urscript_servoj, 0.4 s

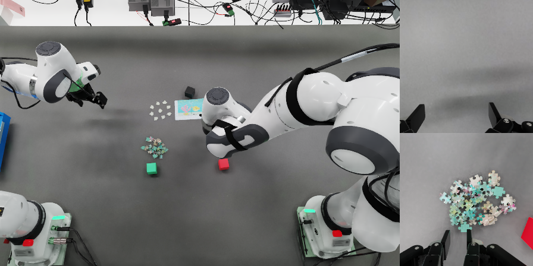R joints 55 25 -3 -131 3 155 117, 319 -101 26, 0 0 -100, -91 -41 0, 27. L joints -2 10 -12 -142 5 152 -12, 459 396 83, 0 0 -100, -14 -99 0, 89. Camera -80 -29 1024, 40 -3 -92, -3 -100 2
servoj([0.9638, 0.4295, -0.0497, -2.2826, 0.0549, 2.7083, 2.0403]) # right
rq_move(178) # right
servoj([-0.0408, 0.1736, -0.2174, -2.4800, 0.0826, 2.6527, -0.2007]) # left
rq_move(0) # left

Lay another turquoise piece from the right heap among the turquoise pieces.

servoj([0.9855, 0.4160, -0.0605, -2.3159, 0.0503, 2.7334, 2.0798]) # right
rq_move(177) # right
